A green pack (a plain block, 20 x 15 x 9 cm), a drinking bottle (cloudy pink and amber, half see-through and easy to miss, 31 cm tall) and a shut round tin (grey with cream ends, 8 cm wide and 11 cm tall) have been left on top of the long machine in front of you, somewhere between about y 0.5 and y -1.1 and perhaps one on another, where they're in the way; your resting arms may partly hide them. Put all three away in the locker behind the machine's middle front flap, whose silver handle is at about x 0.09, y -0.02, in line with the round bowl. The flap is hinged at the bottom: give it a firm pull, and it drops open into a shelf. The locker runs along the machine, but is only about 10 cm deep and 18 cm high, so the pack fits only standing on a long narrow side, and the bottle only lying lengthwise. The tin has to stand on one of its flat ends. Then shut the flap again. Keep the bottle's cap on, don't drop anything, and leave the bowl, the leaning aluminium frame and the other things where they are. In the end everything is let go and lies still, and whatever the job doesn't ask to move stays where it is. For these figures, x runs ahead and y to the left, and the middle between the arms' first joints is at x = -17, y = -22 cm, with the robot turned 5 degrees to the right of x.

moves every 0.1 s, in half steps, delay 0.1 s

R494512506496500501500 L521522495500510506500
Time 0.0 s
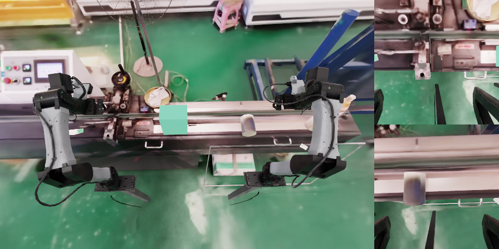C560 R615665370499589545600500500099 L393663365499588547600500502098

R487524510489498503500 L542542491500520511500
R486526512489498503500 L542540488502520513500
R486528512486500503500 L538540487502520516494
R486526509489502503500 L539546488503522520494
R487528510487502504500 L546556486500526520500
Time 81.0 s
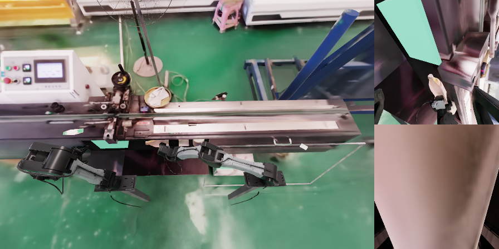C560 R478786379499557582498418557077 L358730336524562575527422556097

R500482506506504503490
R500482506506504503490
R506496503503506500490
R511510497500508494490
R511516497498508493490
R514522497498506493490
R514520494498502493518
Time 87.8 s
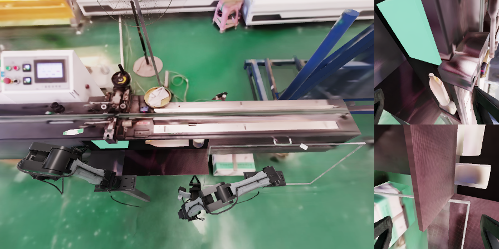C560 R512782308500542591499409542094 L358730336524562575527422556097

R504498501
R504500501
R504500501
R504500501
R504528490501500499475
R504556479501500499475
R501558476501500501488
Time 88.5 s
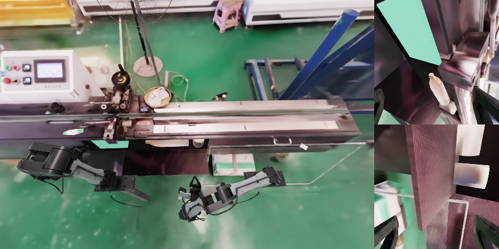C560 R513787306500540592496408540070 L358730336524562575527422556097

R498566484500500503474
R489570492497502506474
R486580497494504506489
R495580517496502501475
R498576534496502501475
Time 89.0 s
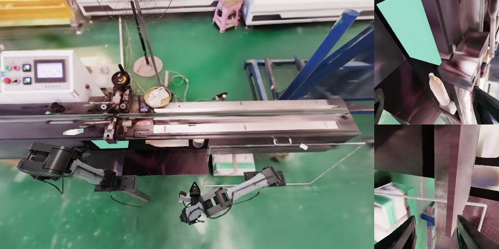C560 R513801305498540592498408540031 L358730336524562575527422556097

R495570543497502500488
R490548565499502499480
R489532581500500497480
R493512579501498493500
R493488582504496487500
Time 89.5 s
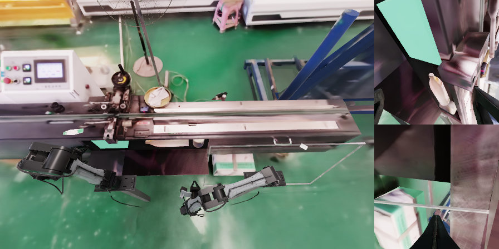C560 R516815319499542591501409542000 L358730336524562575527422556097

R478466581503496491500
R462450566503496494500
R440406551513494498500
R427376535521490504500
R430350524521490507500
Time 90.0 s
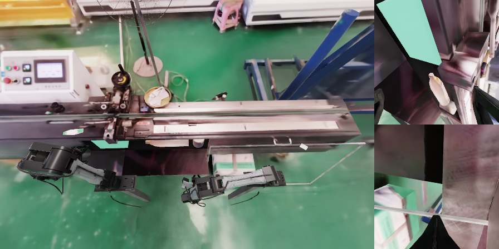C560 R515809329499538593497407538000 L358730336524562575527422556097

R438336521521494507500
R449366518520496505500
R450336535527496507500
R450352538529496511500
R447364538530496509500
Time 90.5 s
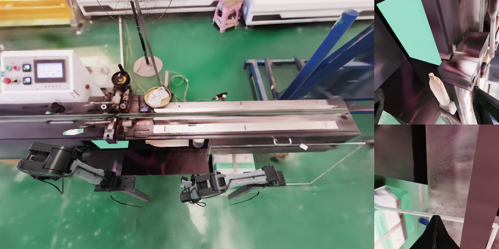C560 R514798328498542591497409542000 L358730336524562575527422556097

R451346548531498508500
R451352548530498509500
R451362548531498511500
R456346563533500509500
R456356560534500511500
